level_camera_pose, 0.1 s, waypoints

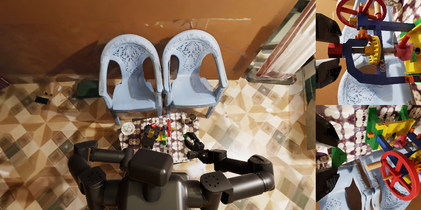R 204 1246 325, -47 49 74, 23 -73 64, 41. L -40 1115 361, 25 34 91, -96 -1 27, 32. Camera 1405, -1 90 43, 100 1 0
R551811331453549574523427564041 L490779340525534591404499527032

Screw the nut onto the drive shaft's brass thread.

R540798340450531581506408539000 L490779340525534591404499527001
